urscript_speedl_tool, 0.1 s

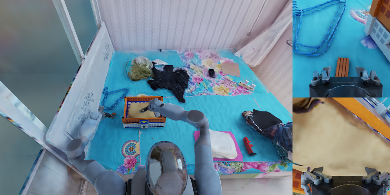R -27 1101 852, -37 77 51, -81 -1 -58, 103. L -361 1182 844, 19 76 62, 96 0 -29, 63. Camera 1236, 0 74 67, 100 0 0

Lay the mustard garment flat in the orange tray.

speedl(in_tool([0.003, -0.005, -0.002, 0.00, 0.00, 0.00]), a=5) # right
rq_move(0) # right
speedl(in_tool([0.014, 0.008, 0.005, 0.00, 0.00, 0.00]), a=5) # left
rq_move(102) # left
